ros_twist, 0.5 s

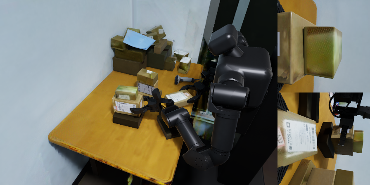R 224 -144 68, 67 65 -35, 70 -71 1, 97. L 489 109 120, 95 9 -29, 9 -100 0, 91. Camera 108 913 906, 31 -73 -61, -92 -39 0

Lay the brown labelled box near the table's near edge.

right_twist: {linear: {x: -0.005, y: -0.007, z: -0.059}, angular: {x: 0.02, y: 0.01, z: 0.02}}
right_gripper: {position: 0.083}
left_twist: {linear: {x: 0.000, y: -0.001, z: -0.013}, angular: {x: 0.00, y: 0.00, z: 0.00}}
left_gripper: {position: 0.078}
